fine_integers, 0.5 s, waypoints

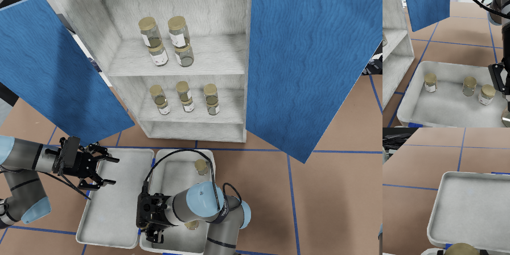R 244 92 191, -12 72 -68, 99 16 0, 47. L 379 194 273, 9 -70 -71, -99 -12 0, 72. Camera 149 -198 923, 51 20 -84, 10 -98 -18
24419,9209,19088,-15780,-18498,-6829,4732,37938,19442,27250,18794,-16622,7818,7205

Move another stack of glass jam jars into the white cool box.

24052,9076,8867,-15625,-18606,-6754,708,37939,19441,27261,18795,-16617,7819,7227
